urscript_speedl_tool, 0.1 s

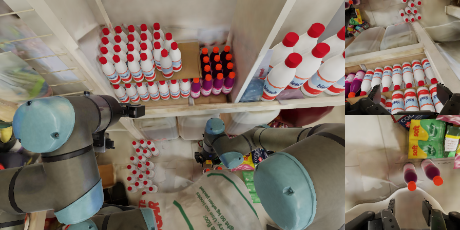R 102 1030 121, -3 93 -37, 100 0 -10, 46. L -180 514 229, 5 88 47, -99 -1 12, 87. Camera 1252, -7 93 36, 100 7 0

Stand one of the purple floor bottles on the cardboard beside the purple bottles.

speedl(in_tool([0.005, 0.024, 0.125, -0.21, -0.30, -0.50]), a=5) # right
rq_move(122) # right
speedl(in_tool([0.000, 0.000, 0.000, 0.00, 0.00, 0.00]), a=5) # left
rq_move(0) # left
